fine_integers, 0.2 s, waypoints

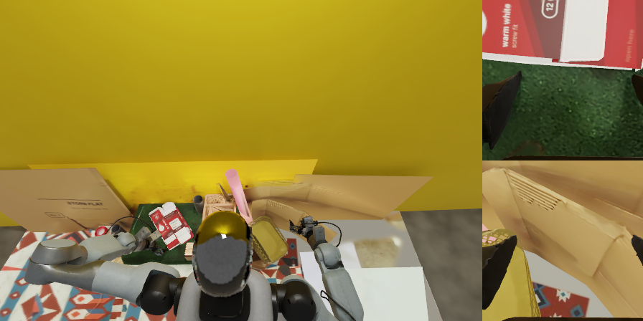R 421 -324 174, 79 23 -57, 28 -96 0, 92. L 290 426 5, 29 -29 -91, -69 -72 0, 89. Camera -101 -47 1322, 62 4 -79, 6 -100 0
42062,-32374,17353,-26495,-3735,-13850,9220,28993,42574,541,27154,-10899,5805,8912

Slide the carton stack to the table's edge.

42062,-32374,17353,-26495,-3735,-13850,9220,29375,40258,702,27563,-9580,6400,9019
